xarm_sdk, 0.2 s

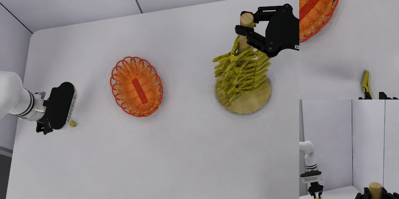R 467 -46 322, 40 91 -9, 92 -40 0, 22. L 390 430 63, 10 14 -98, -96 29 -6, 22. Camera 144 -12 863, 33 22 -92, 2 -97 -22
right.set_servo_cartesian([466.7, -46.5, 321.8, 178.3, -85.1, 68.3])
right.set_gripper_position(294)
left.set_servo_cartesian([389.7, 430.1, 62.9, -176.5, 9.6, -106.0])
left.set_gripper_position(301)

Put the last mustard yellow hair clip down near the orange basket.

right.set_servo_cartesian([466.5, -46.3, 321.7, 178.0, -85.1, 68.6])
right.set_gripper_position(0)
left.set_servo_cartesian([394.7, 416.8, 39.2, -180.5, 11.3, -113.1])
left.set_gripper_position(284)
